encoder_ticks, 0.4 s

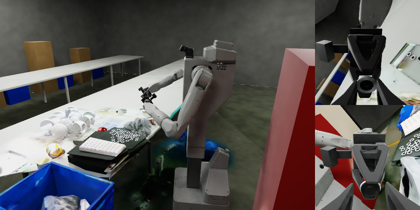R joints -51 -65 76 92 -82 -17 75, 485 -192 282, -21 98 -2, 75 15 -64, 41. L joints 26 28 -55 -104 -9 -13 20, 482 -175 280, 21 -98 0, -63 -13 -76, 25. Torso joints -228. Base. Head -8 60. Camera 153 1704 911, 11 -93 -34, -99 -12 0
1471,1305,2916,3092,1117,1857,2896,41,2344,2370,1420,860,1941,1900,2270,25,-228,0,0,2048,1956,2727

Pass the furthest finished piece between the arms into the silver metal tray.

1472,1305,2916,3092,1116,1858,2895,19,2345,2370,1420,860,1941,1899,2272,18,-228,0,0,2048,1956,2727
